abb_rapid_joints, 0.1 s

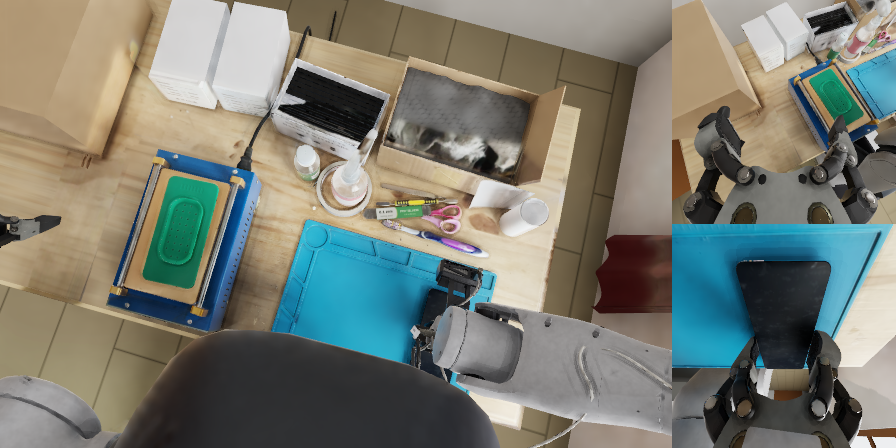R joints 27 -48 -53 -133 76 52 -5, 217 -177 20, -1 1 -100, 0 -100 -1, 70. L joints 121 -64 -163 -130 -3 -41 -82, 253 443 261, 74 -32 -60, -41 -91 -2, 121. Camera 204 3 913, 17 5 -98, 28 -96 0
T_ROB_R: MoveAbsJ [26.7,-48.2,-53.5,-133.2,76.0,52.5,-4.9], vmax, fine, tool0;
T_ROB_R: g_MoveTo 69.6;
T_ROB_L: MoveAbsJ [121.2,-63.7,-163.4,-129.5,-3.2,-41.4,-81.9], vmax, fine, tool0;
T_ROB_L: g_MoveTo 120.6;

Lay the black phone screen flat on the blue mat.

T_ROB_R: MoveAbsJ [26.3,-49.7,-53.9,-132.4,76.5,52.1,-5.9], vmax, fine, tool0;
T_ROB_R: g_MoveTo 53.9;
